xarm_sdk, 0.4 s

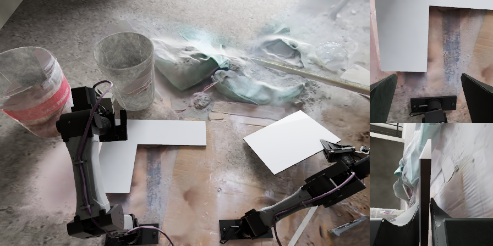R 329 -638 111, 98 -7 -17, -18 -29 -94, 10. L 282 261 307, 51 -7 -85, -1 -100 7, 86. Camera -98 35 950, 55 -4 -83, -5 -100 1
right.set_servo_cartesian([329.2, -637.9, 111.4, -100.1, -17.2, -91.2])
right.set_gripper_position(97)
left.set_servo_cartesian([282.4, 261.3, 307.1, 175.0, -30.9, 2.0])
left.set_gripper_position(844)

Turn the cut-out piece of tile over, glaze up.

right.set_servo_cartesian([344.3, -613.6, 110.7, -97.7, -15.3, -86.1])
right.set_gripper_position(0)
left.set_servo_cartesian([281.5, 273.6, 294.2, 179.0, -27.8, 0.8])
left.set_gripper_position(846)
